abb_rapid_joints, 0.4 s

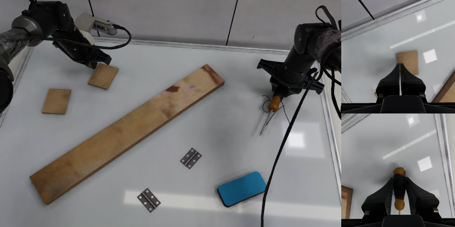R joints 3 131 -100 -4 55 31, 478 -295 40, 11 -4 -99, -44 -90 -1, 28. L joints -5 136 -109 -7 53 17, 523 229 53, 21 -13 -97, -35 -94 5, 0. Camera 10 -23 704, 49 3 -87, 6 -100 0
T_ROB_R: MoveAbsJ [3.3,131.2,-100.0,-4.0,55.0,30.6], vmax, fine, tool0;
T_ROB_R: g_MoveTo 28.2;
T_ROB_L: MoveAbsJ [-5.5,135.9,-108.9,-7.0,53.3,17.2], vmax, fine, tool0;
T_ROB_L: g_MoveTo 0.0;

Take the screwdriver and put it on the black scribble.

T_ROB_R: MoveAbsJ [2.7,133.0,-98.8,-4.7,52.4,30.2], vmax, fine, tool0;
T_ROB_R: g_MoveTo 0.0;
T_ROB_L: MoveAbsJ [-4.7,138.3,-111.5,-3.9,53.5,15.9], vmax, fine, tool0;
